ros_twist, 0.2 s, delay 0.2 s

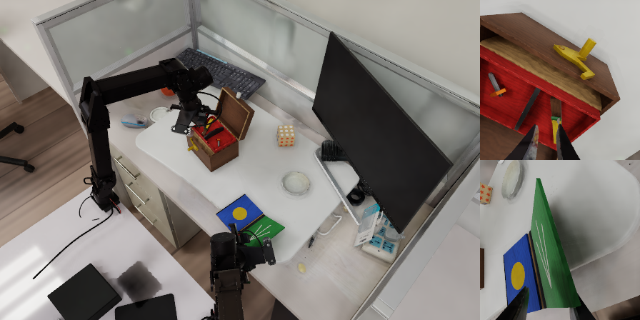R 201 -179 50, 77 22 -60, -35 -64 -69, 36. L 368 209 131, 18 -13 -97, -38 90 -19, 19. Camera -150 -491 1063, 43 43 -79, 71 -70 0

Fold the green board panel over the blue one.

right_twist: {linear: {x: 0.015, y: 0.108, z: 0.055}, angular: {x: -0.90, y: -0.22, z: 0.68}}
right_gripper: {position: 0.036}
left_twist: {linear: {x: 0.000, y: 0.000, z: 0.000}, angular: {x: 0.00, y: 0.00, z: 0.00}}
left_gripper: {position: 0.019}
